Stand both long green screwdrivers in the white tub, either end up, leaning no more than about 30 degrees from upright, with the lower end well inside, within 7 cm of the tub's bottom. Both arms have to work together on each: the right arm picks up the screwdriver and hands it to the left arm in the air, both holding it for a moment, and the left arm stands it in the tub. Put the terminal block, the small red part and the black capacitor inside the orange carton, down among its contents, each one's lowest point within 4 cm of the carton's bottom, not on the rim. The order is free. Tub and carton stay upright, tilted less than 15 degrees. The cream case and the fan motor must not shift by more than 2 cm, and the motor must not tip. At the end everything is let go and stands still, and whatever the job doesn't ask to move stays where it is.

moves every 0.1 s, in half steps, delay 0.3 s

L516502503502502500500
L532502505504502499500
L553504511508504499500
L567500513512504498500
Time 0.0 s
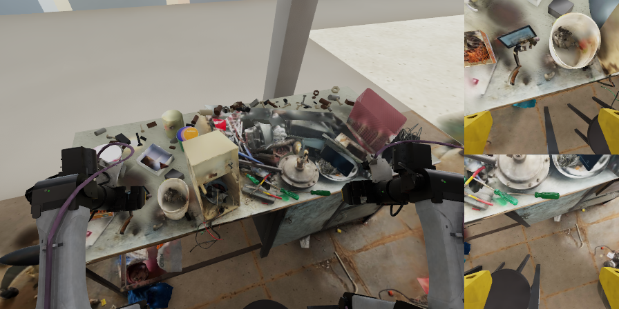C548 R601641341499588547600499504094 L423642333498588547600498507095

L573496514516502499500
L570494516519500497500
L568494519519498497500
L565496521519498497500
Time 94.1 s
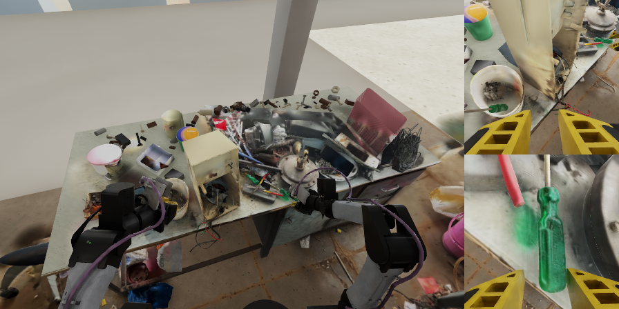C548 R574712378463574556550465579036 L457647335541558571588493454024

R494478509507498497500
R494478511507498497500
R492478513507498497500
R491478517507500497500
R489476518507500497500
R488478520507500497500
R486478524506498499500
R486482522506498499500
R488486522506498499500
R491496519
R495500517
R495498517
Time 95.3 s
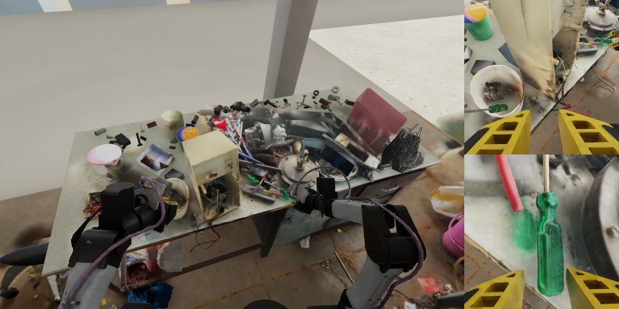C548 R573711379463574556550464579036 L457647335541558571588493454024

R496498513
R496500512
R496500510
R497500508
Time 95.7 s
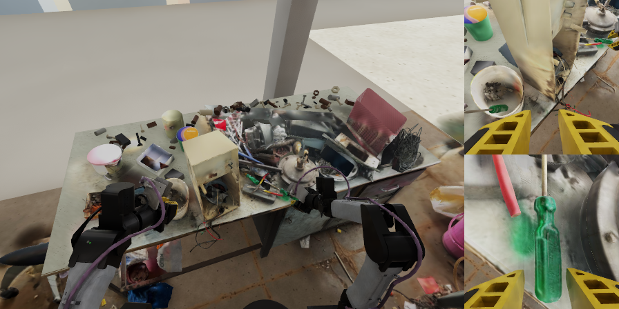C548 R573711380463573557550463579036 L457647336541557571588493454024

R497500504
R499500504
hold
hold
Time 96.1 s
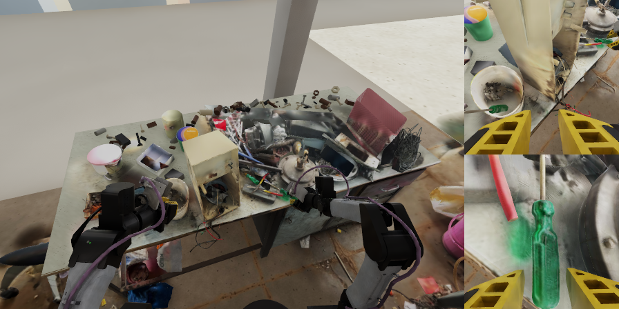C548 R572711381462572558549463579036 L457647336541557571588493454024

hold
hold
R502500498500502498474
R502500498500502498474
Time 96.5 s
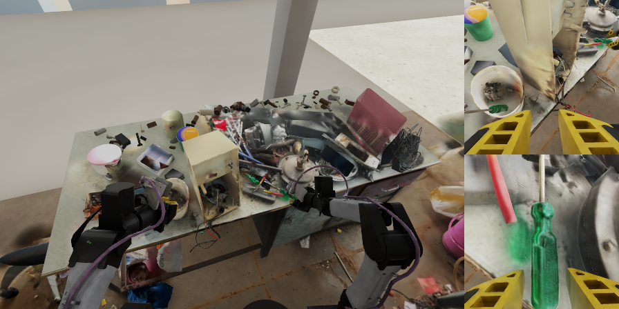C548 R572711381463573558549462579036 L457647336541557571588493454024

R500500498500500500486
R500498498500500500487
R500498498500500500487
R500498498500500500487
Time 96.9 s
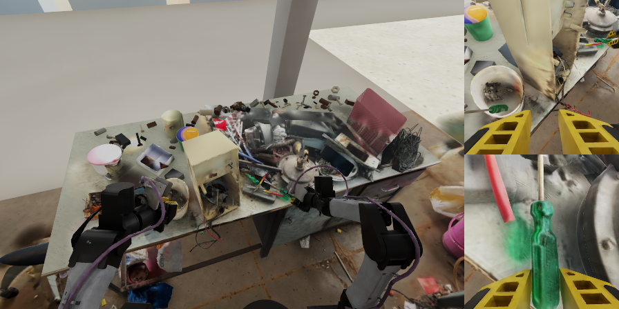C548 R572711382464573558549462578023 L457647336541557571588493454024

R503480494 L510496502497496495500
R508460491 L520492503493492491500
R511432484 L531488507490488484500
R515404484 L532484514489480482500
